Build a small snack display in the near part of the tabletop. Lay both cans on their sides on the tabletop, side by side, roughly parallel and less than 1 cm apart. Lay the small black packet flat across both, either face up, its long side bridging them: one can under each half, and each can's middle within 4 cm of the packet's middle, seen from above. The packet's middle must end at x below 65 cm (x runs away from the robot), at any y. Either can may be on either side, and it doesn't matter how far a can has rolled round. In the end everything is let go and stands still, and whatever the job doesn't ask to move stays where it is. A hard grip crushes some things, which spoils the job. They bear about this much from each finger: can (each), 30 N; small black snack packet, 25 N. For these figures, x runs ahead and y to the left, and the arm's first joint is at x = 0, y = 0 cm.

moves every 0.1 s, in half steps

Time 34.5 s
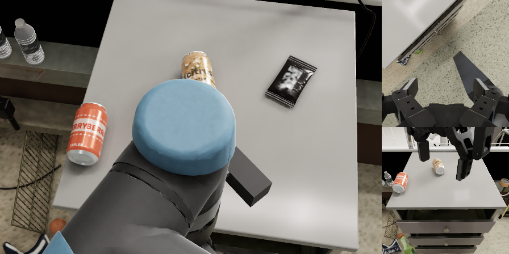C561 R497656292497600496563499422085

R502510522500494500500
R505520544500486500500
R508540586500472500500
R510554610502464500500
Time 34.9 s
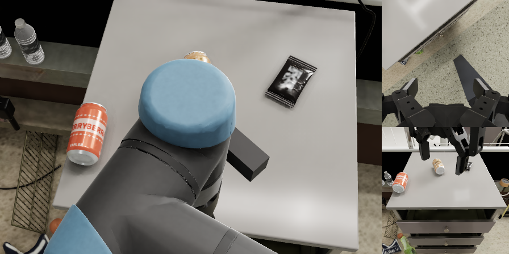C561 R498660302497600496571499429085

R512566634502456498500
R513568636502456498500
R513568640500454498500
R513568640500454500500
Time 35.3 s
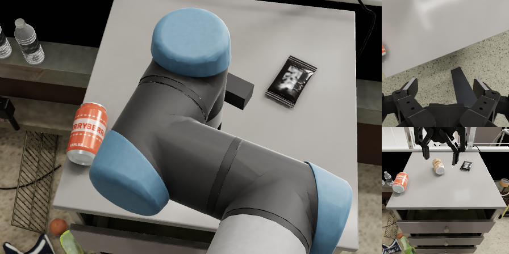C561 R500671327499600497587499451085

R513570640502454500500
R511570640502454500500
R511570640502454500500
R511570640500454500500
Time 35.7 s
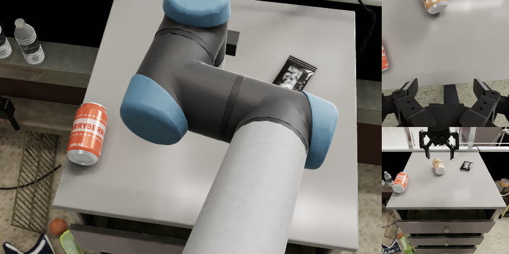C561 R503683352500600499598499478085

R513572638500454502500
R511574638500454502500
R508572622502460502500
R506568607502466500500
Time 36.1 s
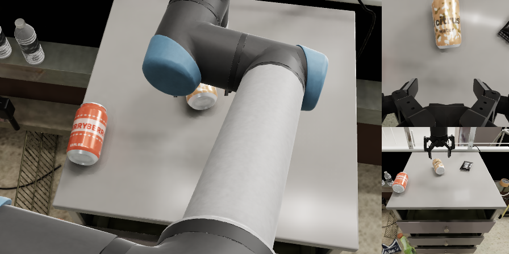C561 R506695376500600500600500505085

R504554570500476500500
R502542550498482500500
R499524520498492500500
R497514509
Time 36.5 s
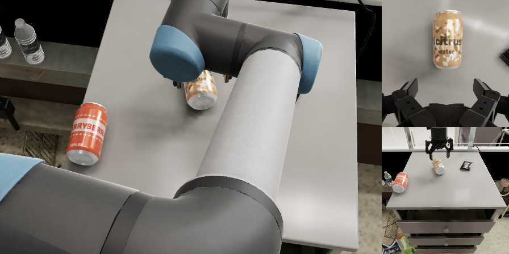C561 R506701385500600500599500514085

R496506499
R496506499
R496506499
R498504498
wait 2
R499508516
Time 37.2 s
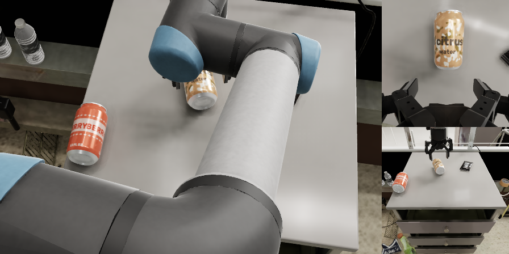C561 R506702385500600500599500514085

R500514535
R498526559
R499532569
R498532559500502500500
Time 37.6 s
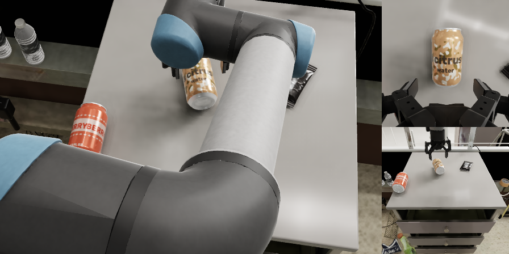C561 R506706395500600500599500514085

R501528540
R499516516
R501506508
hold
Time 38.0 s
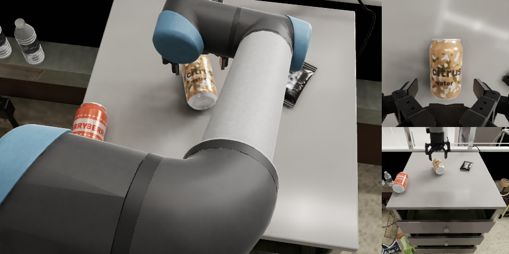C561 R506709398500600499599500514085

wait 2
R499516506
R500536512
R498554512
R500560510
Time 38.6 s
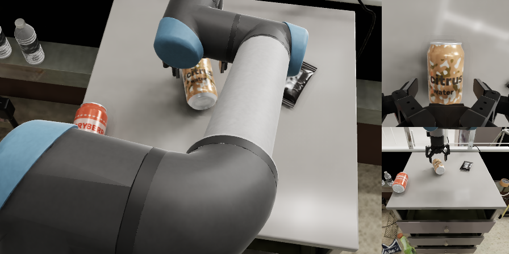C561 R506715400500600500599500514085

R499550506
R498540502
R498520500
R498512498
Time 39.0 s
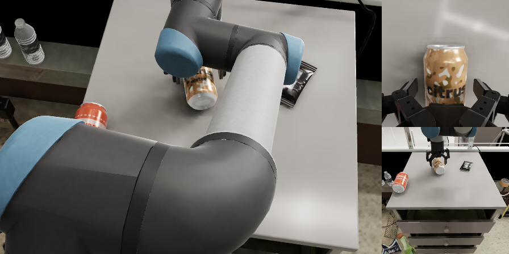C561 R506721401500600500599500513085

R498504498
R498504498
R498504498
R500504498
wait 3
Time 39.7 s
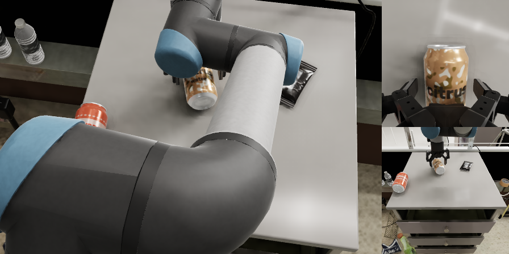C561 R505722400500600500599500513085

R500500500500500500477
R500500500500500500477
R500500500500500500478
R500500500500500500493
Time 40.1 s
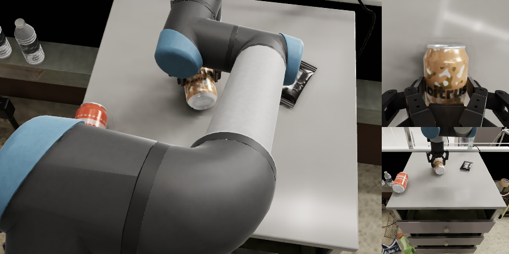C561 R505722400500600500599500513062

R493480495
R488458492
R467422475501504504500
R451400462501508508500
